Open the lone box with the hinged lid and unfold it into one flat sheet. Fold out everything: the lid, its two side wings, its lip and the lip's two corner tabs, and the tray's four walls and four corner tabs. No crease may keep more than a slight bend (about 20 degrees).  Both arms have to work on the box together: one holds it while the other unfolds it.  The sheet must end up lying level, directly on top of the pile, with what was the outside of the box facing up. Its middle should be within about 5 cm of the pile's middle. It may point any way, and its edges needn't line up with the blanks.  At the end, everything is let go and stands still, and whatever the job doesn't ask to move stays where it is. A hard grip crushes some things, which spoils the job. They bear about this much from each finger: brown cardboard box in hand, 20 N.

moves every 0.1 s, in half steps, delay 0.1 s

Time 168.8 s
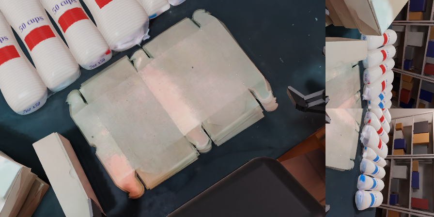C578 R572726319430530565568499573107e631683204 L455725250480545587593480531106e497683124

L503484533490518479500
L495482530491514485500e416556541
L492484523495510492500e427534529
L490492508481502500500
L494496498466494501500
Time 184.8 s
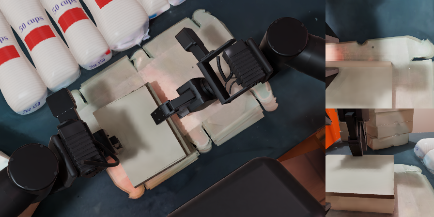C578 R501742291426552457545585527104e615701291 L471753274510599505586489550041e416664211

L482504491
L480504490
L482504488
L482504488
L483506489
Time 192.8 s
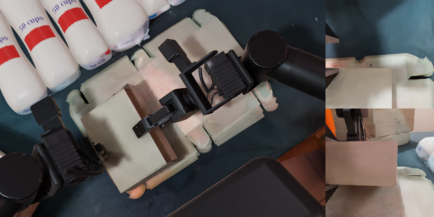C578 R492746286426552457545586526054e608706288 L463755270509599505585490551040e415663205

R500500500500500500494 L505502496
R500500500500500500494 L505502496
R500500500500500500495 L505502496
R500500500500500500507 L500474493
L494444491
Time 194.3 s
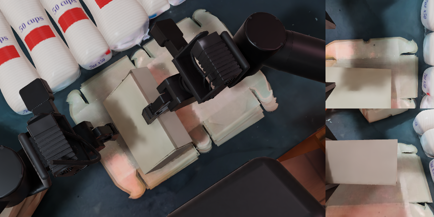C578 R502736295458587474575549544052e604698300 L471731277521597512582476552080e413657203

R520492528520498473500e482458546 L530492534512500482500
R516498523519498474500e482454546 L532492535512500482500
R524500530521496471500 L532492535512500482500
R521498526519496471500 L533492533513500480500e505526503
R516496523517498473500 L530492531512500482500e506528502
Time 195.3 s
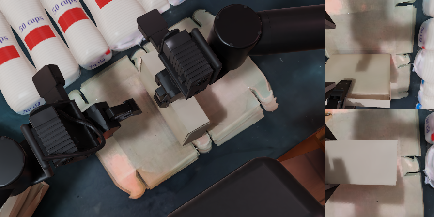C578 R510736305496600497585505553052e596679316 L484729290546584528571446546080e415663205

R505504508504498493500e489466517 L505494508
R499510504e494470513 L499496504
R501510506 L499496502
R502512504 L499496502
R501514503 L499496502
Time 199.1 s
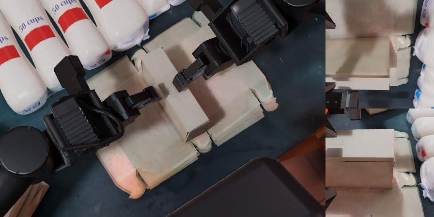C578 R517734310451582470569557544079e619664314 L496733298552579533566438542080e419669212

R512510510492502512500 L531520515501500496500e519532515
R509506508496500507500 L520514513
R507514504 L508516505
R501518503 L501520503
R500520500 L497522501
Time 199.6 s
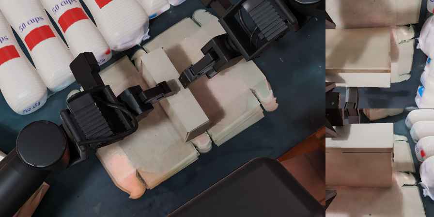C578 R519737312446577466565564542079e621665313 L501737301554577534565436541080e422675216

R498518499 L498520499
R498516499 L498518499
R498516499 L499518497
R500516500 L499518497
R500514500 L499516497
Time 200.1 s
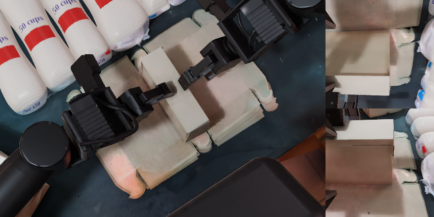C578 R519740312445577466564564541079e620666313 L501740301554577534565436541080e423676216

R502512501 L498510499
R502510501 L497508498
R503508502 L497506498
R503508502 L497506498
R503508502 L497506498
R503508502 L497506498
R503508502 L497506498
R503506502 L497504498
R503506502 L498504499
R503506502 L498504499
R503506502 L498504499
R503506502
R503506502
R503504502
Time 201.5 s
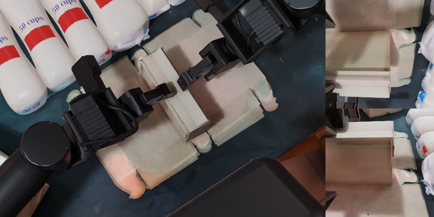C578 R519741312445576466564565541081e620667313 L501742301555577534565436541082e423676216

R503504502
R503504502
R503504502
R503504502
R503504502 L492502495
R503504502 L485502490498500503500
R503504502 L471502481496500507500
R503504502 L465502477495500508500
R503504502 L455504471493500510500
R503504502 L448508466491500513500
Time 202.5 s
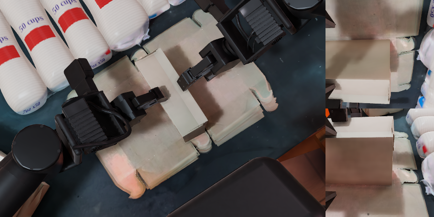C578 R519741312445576466564565541081e620667313 L496741298552579532567439543082e421675213

R503504502 L445514464491498513500
R503504502 L446518465493498515500e489496469
R503504502 L448524466491500513500
R503504502 L455524471492500512500
R503504502 L471518481495500508500
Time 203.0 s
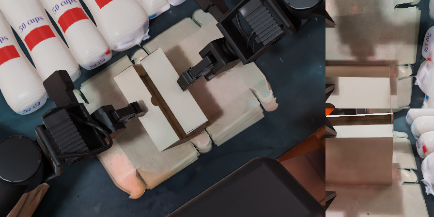C578 R519741312445576466564565541081e620667313 L483744290543587526573450547083e418672207

R504504501 L489472491496500507500
R504504501 L502428497496500507500
R503504502 L508434505
R503504502 L504464512e499500497
R504504501 L502488504e502508497
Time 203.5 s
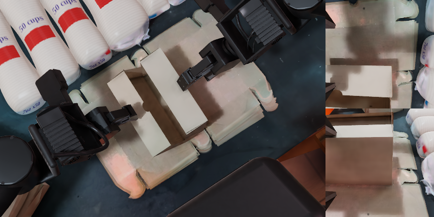C578 R519741312445576466564565541082e620667313 L480738288537590522576457549081e416668206

R504504501 L505492503
R503504502 L504492505
R503504502 L504490505
R504504501 L504492505
R504504501 L503494502
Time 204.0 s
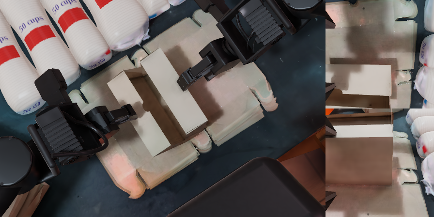C578 R519741312445576466564565541082e620667313 L480737288537590523575456549081e416669205

R503504502
R503504502
R504504501
R504504501
R504504501
R503504502 L522498514499500502500
R503504502 L542494527
R504504501 L556490534
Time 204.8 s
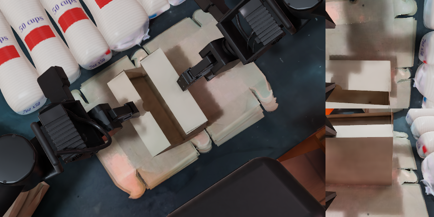C578 R519741312445576466564565541082e620667313 L483736290537590523575456549081e417670208

R504504501 L552492534499500502500
R504504501 L532526523
R503504502 L514558511
R503504502 L501572498e519540500
R504504501 L478552479492500509500e508526488
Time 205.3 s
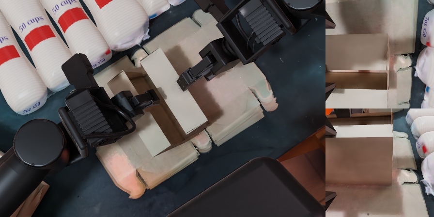C578 R519741312445576466564565541082e620667313 L492741296536590523576457548081e421674216

R504504501 L452532464487500516500
R504504501 L447518468490498515500
R503504502 L449522469490498520500
R503504502 L446532465486500522500
R504504501 L453530469488500518500
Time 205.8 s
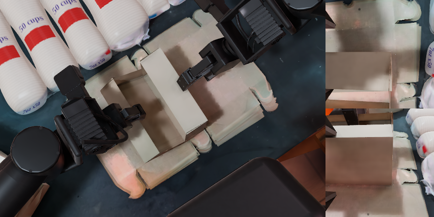C578 R519741312445576466564565541082e620667313 L481749288524596515581472552081e421675213

R504504501 L453538474487500520500
R504504501 L449548472484500525500
R503504502 L465538480488500518500e507512504
R503504502 L478540486490500515500e511516509
R504504501 L479554484489498517500
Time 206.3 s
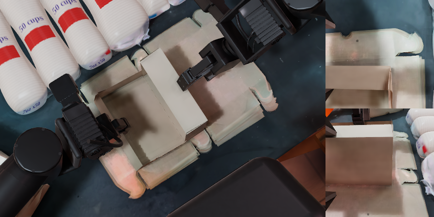C578 R519741312445576466564565541082e620667313 L471758282507600504584492553081e422676214

R504478501 L494540491492498512460
R503452502 L513516502495500504460
R487432494508500488460 L520502510499500502460
R470426488517500478460 L518502512500500500469
R470446483510498488460 L510502507500500500481e504490517
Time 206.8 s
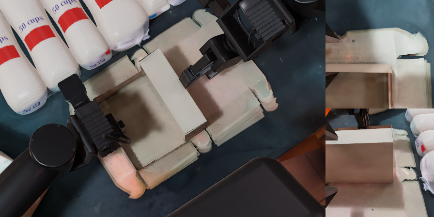C578 R519734312452583470571556543061e620664313 L472763282501600500584499554035e425679218

R471448481511496486460 L510502507499500502491e504488519
R473442483516500475466 L512500510
R468446479510496488478 L512500508
R458480473509496489492 L502502501500500500484
R447504468515498481500e425530520 L494504498499498502485
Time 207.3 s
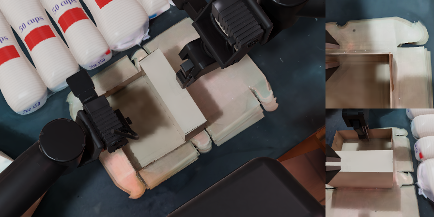C578 R513724308468593480579538548005e612662318 L475762284501600500585499553018e426678222

R444502454511494483500e421530518 L494504498499498502491e497486508
R443504456511496483500 L497502498e496482509
R441508459514498478500
R445502460511496483500
R469522478504498493500
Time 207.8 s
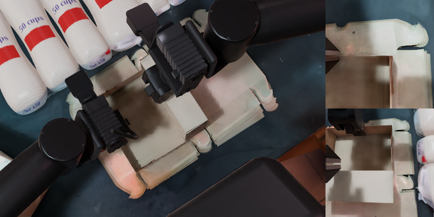C578 R501727300487599492584515552003e592668321 L475763284500600500584500554002e425676222

R487542494e483496504
R499556494e493498500
R498554499 Le499484509
R523528512 Le498484511
R550504526
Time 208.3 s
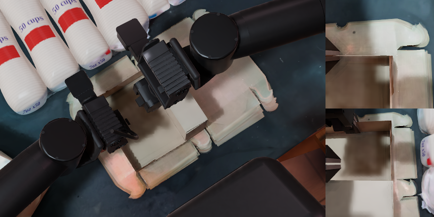C578 R499738299488599494584513553003e587669321 L475763284500600500584500554002e425675223

R562490540
R539488528
R532492523
R539494525
R548498533
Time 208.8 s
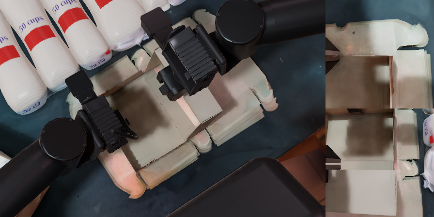C578 R511738306489599493584513553003e598667321 L475763284500600500584500554002e425674224

R548498533
R550508533 Le500488507
R554518538 Le499488509
R557526537
R538516522
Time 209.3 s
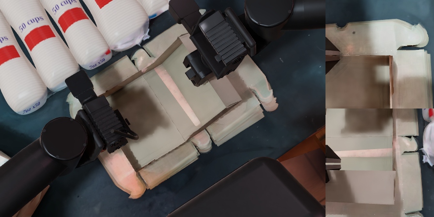C578 R524742315488599494584513553003e609664318 L475763284500600500584500554002e425672224

R533526519
R535540520
R547550526
R531532515
R526534515
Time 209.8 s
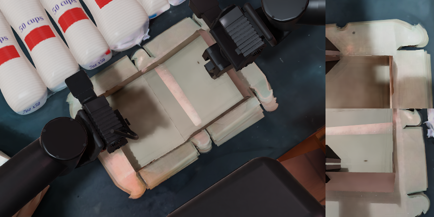C578 R534751321489599494584513553003e615664316 L475763284500600500584500554002e425672224

R530544517
R527534513
R537510520502500494500
R549494532507500490500
R541492529505502492500 Le500490507
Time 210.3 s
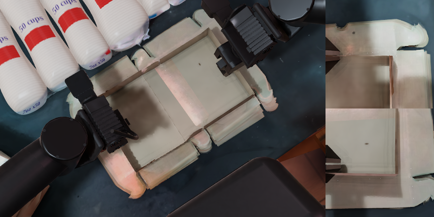C578 R542758325492600495584510553003e616665315 L475763284500600500584500554002e425672225

R533502526505500492500 Le500490507
R536514526508500488500
R531524522505500492500e503514495
R518530512e502518494
R504522501
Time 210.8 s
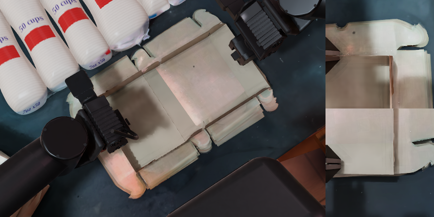C578 R552762332500600501585499553002e618665314 L475763284500600500584500554002e425671225

R496510495
R491504496
R491506499
R493504500 L500498500500500500520
R494502498 L500494500500500500520
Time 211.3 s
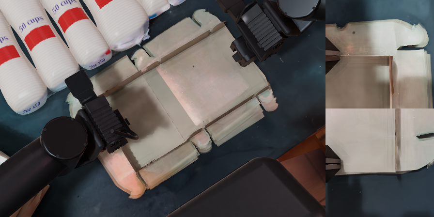C578 R553765332501600500585499553002e618667314 L475763284500600500584500554004e425671225

R495500497 L500478500500500500515
R495500497 L499466502
R495500497 L497464505
R495500497 L497470505
R495500497 L498476503
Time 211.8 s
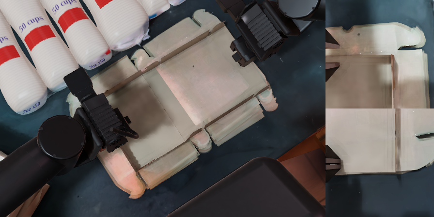C578 R553765333500600500585499553002e618667314 L475757284500600499584500554022e424668225

R495500497 L498478503
R495500497 L498482503
R495500497 L498484503e495480504
R495500497 L499484502e495478504
R495500497 L496484502
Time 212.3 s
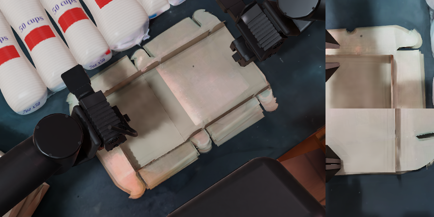C578 R553765333500600500585499553002e618667314 L475753284500600500584500554022e423666225

R495500497 L499488502
R495500497 L497494501
R495500497
R495500497
R495500497
R495500497
R495500497
R495500497
R495500497
R495500497
R495500497
R495500497
R495500497
R495500497
R495500497 L526496515500500500540
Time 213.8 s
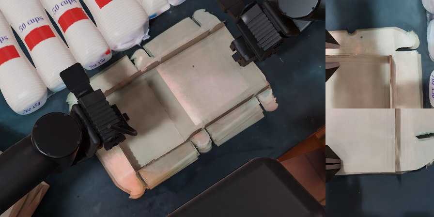C578 R553765333500600501585499553002e618667314 L475751284500600500584500554022e423664226

R495500497 L551492531500500500540
R495500497 L560492536501502498540
R495500497 L545518527501502498540
R495500497 L534542522500500500533
R495500497 L532556516497500501520
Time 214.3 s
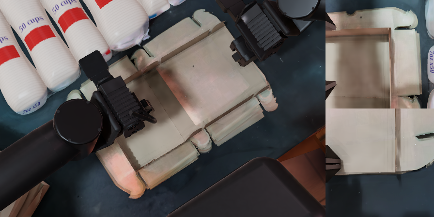C578 R553765333500600501585499553002e618667314 L484751291500600501584499554083e428666233

R495500497 L533558515497500501507
R495500497 L499550494
R495500497 L464542472
R495500497 L446542465
R495500497 L454544465
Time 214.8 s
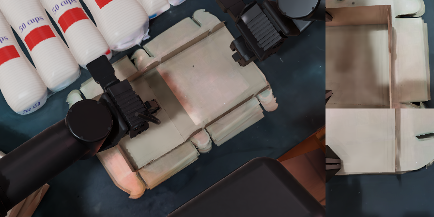C578 R553765333500600501585499553002e618667314 L484762291500600500584500554096e431671235

R495500497 L471540474
R495500497 L482534484
R495500497 L494522494
R495500497 L498518496
R495500497 L499516497e503514495
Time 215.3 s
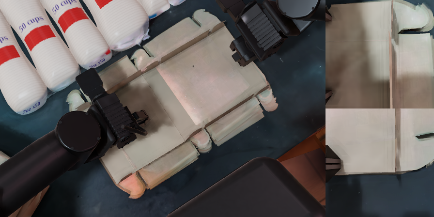C578 R553765333500600501585499553002e618667314 L479769287500600500584500554096e429673231

R495500497 L499516497e503516495
R490470501 L501512496
R484442506 L498510496
R482448510 L498508496
R468470531 L498506496
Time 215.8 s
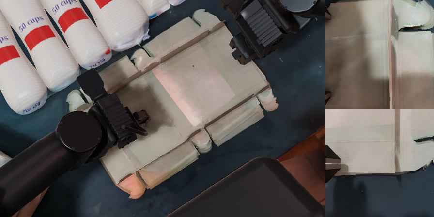C578 R552760333501600500585499553002e617666314 L479770287500600500584500554098e430674230

R456482545 L498506496
R459484538 L498508496
R458482539 L498506496
R453482546 L498506496
R455484535 L498506496
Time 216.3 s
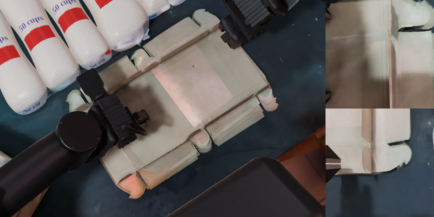C578 R545757342501600500585499553002e609666318 L479771287500600500584500554098e430674230

R460496539e456514509 L498506496
R458508549e439518510 L498506496
R465506532 L498504496
R472514525 L498504496
R472526532 L498506496
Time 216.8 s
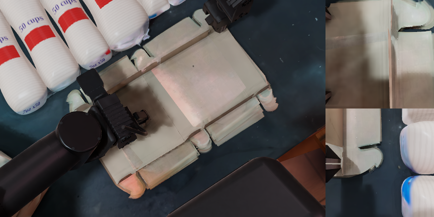C578 R537759353501600500585499553002e596669321 L479771287500600500584500554098e430674230

R474526526 L498506496
R481520511 L498504496
R488510504 L498504496
R492506497 L498504496
R499472490 L498506496
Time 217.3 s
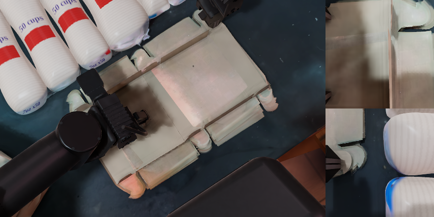C578 R534764357501600501585499553002e590670321 L479771287500600500584500554098e430674230

R504442486 L498506496
R505434492 L498504496
R513454473 L498504496
R522472448 L498504496
R531484434 L498504496
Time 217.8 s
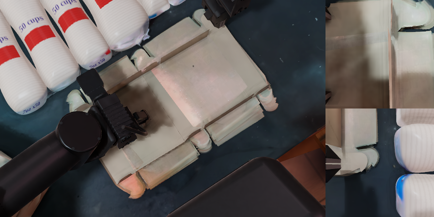C578 R537755352501600501585499553002e598667320 L479771287500600500584500554098e430674230

R532484433e573504476 L498506496
R518490435499500502540e556508477 L498504496
R504500436498500503540 L498504496
R498504434498498503540 L498504496
R500502438499500502540 L498504496
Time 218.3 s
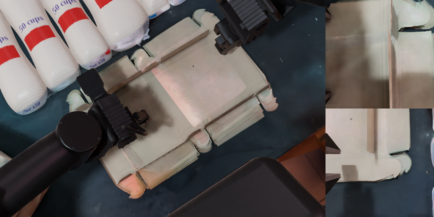C578 R543754336501600501585499553037e612668316 L479771287500600500584500554098e430674230

R499502440499500502540 L498504496
R500502438497498501540 L498504496
R502502439497498501525 L498504496
R500502438499500502512 L498504496
R513514437 L498504496
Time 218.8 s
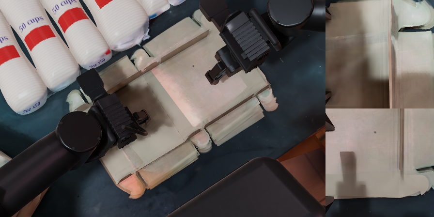C578 R543755322501600501585499553093e618669313 L479771287500600500584500554098e430674230

R524528434 L498504496
R527530441 L498504496
R530522439 L498504496
R534518436 L498504496
R523510458 L498504496
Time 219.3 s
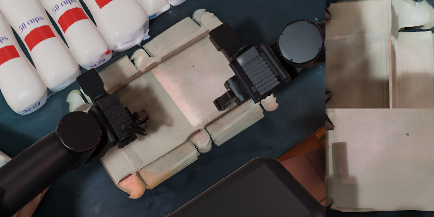C578 R549761308500600502585499553095e624671309 L479771287500600500584500554098e430674230

R518518464 L498504496
R517530466e515516481 L498504496
R515522469e513514484 L498504496
R506516480 L498504496
R501514491 L498504496
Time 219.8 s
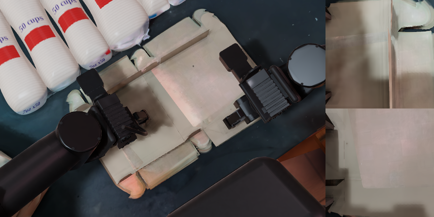C578 R554767300501600501585499553095e628672305 L479771287500600500584500554098e430674230

R500514493 L498504496
R497510493 L498504496
R494506498 L498504496
R494508498 L499504497
R492506497 L499492497
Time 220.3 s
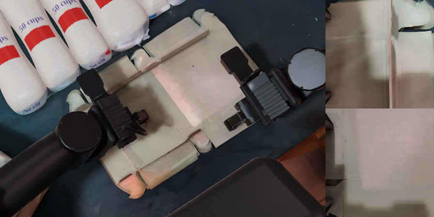C578 R555770300501600501585499553096e627673305 L479771287500600500584500554098e430674230

R492502497 L497482498
R493500496 L497476501
R493500496 L500474507
R493500496 L500478507
R493500496 L501480506
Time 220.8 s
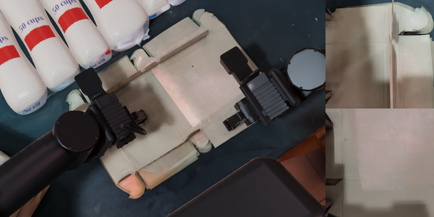C578 R555770300501600501585499553098e627674305 L478767287500600499584501554097e429673230

R493500496 L499482504
R493500496 L501482506
R493500496 L499482504
R495500497 L502486504
R495500497 L502492504
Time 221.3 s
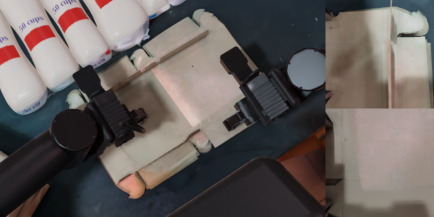C578 R555770300501600501585499553098e627674305 L478764287500600499584501554097e428672230

R493500496 L502494504
R493500496 L502494504
R495500497 L502494504
R495500497 L502494504
R495500497 L502496501
R495500497
R495500497
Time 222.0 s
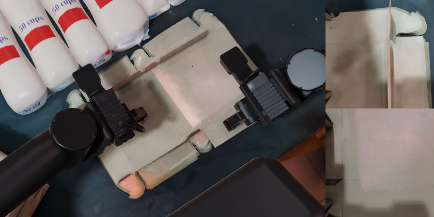C578 R555770300501600501585499553098e627674305 L478764287500600499584500554097e428671230

R495500497
R495500497
R495500497
R495500497
R495500497 L487496527
R495500497 L474490555
R495500497 L477490550
R495500497 L477490550
R495500497 L473492556
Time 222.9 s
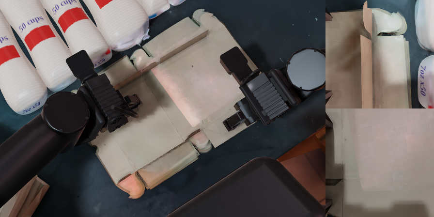C578 R555770300501600501585499553098e627674305 L474762295500600499585500553097e431670234

R495500497 L476492549e517502518
R495500497 L475504546e521510519
R495500497 L470520550
R495500497 L479514536
R495500497 L483522530
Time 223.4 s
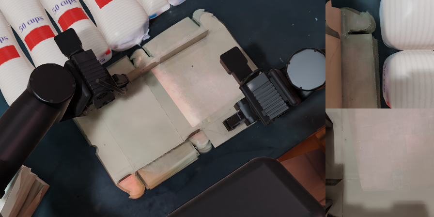C578 R555770300501600501585499553098e627674305 L468762307500600499584500554097e436670240

R495500497 L481536533
R495500497 L482540524
R495500497 L491532511
R495500497 L497524501
R495500497 L498518499e508518498
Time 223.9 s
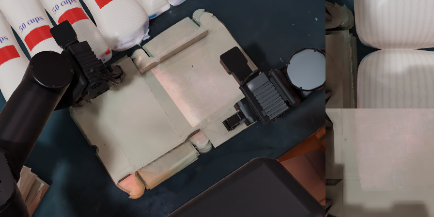C578 R555770300501600501585499553098e627674305 L464768313500600500584500554097e442672244

R495500497 L505478489e480506480
R495500497 L515440481
R495500497 L527452463
R495500497 L533480450
R495500497 L540500435
